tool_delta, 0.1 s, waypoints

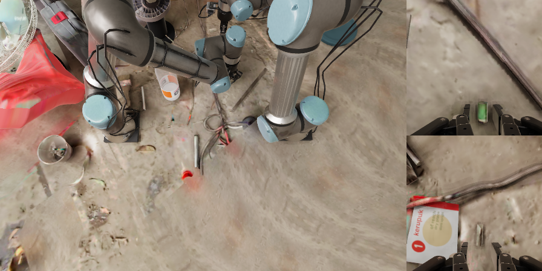R 112 938 802, 0 100 0, 12 0 99, 35. L 130 976 566, 0 100 1, -88 -1 48, 34. Camera 991, 1 97 26, 100 -1 0

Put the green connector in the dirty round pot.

R500500500500499500501 L501501501500500500466
